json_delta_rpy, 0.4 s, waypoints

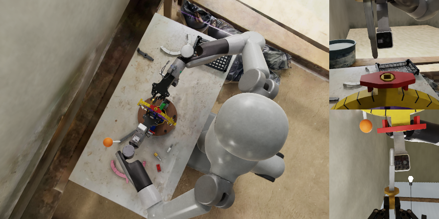R 376 -15 438, 20 98 -10, -97 21 8, 8. L 362 15 241, -12 -96 -27, -99 13 0, 14. Camera 256 127 1434, 6 -12 -99, -91 -42 0

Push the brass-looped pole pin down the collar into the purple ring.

{"right": {"position": {"x": -17.6, "y": 15.2, "z": 0.6}, "rotation": {"roll": -3.2, "pitch": -4.5, "yaw": 4.9}, "grip": 0.00}, "left": {"position": {"x": 0.1, "y": 0.2, "z": 0.0}, "rotation": {"roll": -0.1, "pitch": 0.0, "yaw": 0.0}, "grip": 0.00}}
